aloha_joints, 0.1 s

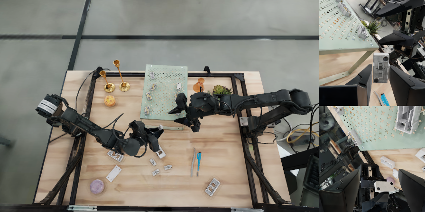R joints -2 79 55 -11 0 119, 13 -47 209, 3 82 -57, -50 -48 -72, 47. L joints -24 98 51 22 -52 -60, -47 17 188, 50 -83 -25, -57 -53 63, 20. Camera -310 10 1022, 42 1 -91, 1 -100 -1
[-0.417, 1.706, 0.889, 0.377, -0.913, -1.050, 0.25, -0.027, 1.386, 0.959, -0.196, -0.002, 2.074, 0.58]

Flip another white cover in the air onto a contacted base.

[-0.406, 1.721, 0.862, 0.507, -0.927, -0.993, 0.00, -0.022, 1.380, 0.926, -0.134, -0.035, 2.103, 0.60]
